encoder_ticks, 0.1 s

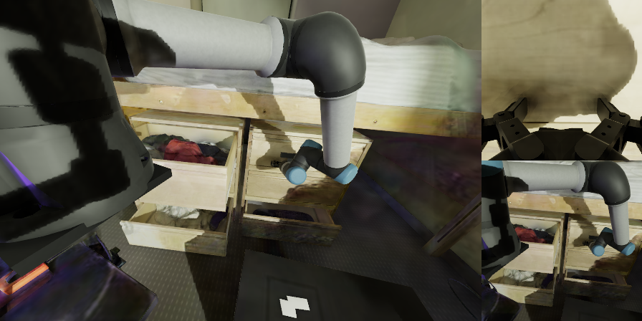R joints -216 -3 60 -27 40 156, 773 -166 -607, 90 29 -32, 30 -95 0, 85. Camera -62 -218 -172, 82 31 -48, 39 -92 7
-415,2015,2736,1739,2502,3821,85

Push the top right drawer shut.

-411,2017,2726,1750,2507,3819,85
